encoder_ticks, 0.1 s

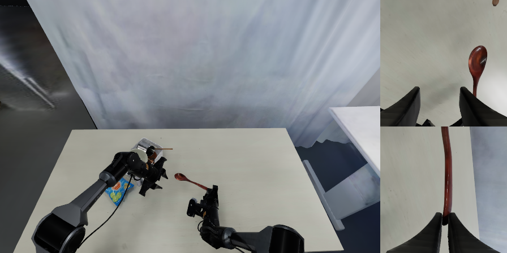R joints 65 86 -26 -89 53 60, 268 -153 130, 86 -9 -49, 47 -20 86, 5. L joints -25 96 -75 -27 62 -72, 293 52 186, 5 -42 -91, 82 -50 27, 37. Camera -68 -34 955, 66 -4 -75, -3 -100 3
2785,3026,1756,1035,2655,2729,5,1764,3139,1195,1738,2758,1231,37

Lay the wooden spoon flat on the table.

2795,3041,1775,1004,2672,2784,0,1723,3202,1133,1686,2753,1117,36
